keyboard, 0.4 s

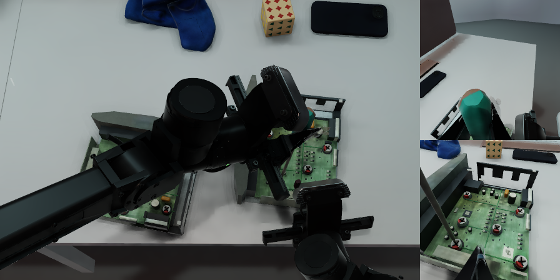R 139 791 224, -13 44 89, 99 1 14, 0. L 111 579 256, 90 30 31, 33 -1 -94, 20. Camera 847, -2 93 38, 100 2 0

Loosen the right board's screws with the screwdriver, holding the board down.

R> s1 L> f12 x20
